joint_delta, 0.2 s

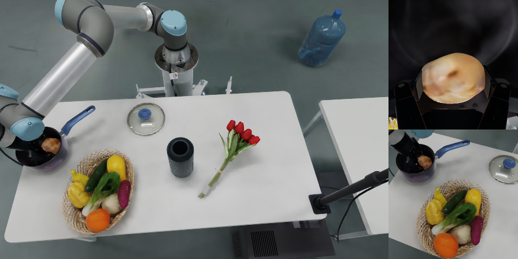R joints 79 -147 -44 -99 100 27, 716 -224 42, -30 25 -92, -64 -77 0, 72. Camera 855 470 960, -44 -18 -88, -40 91 1

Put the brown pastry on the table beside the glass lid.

R498502535466499498460
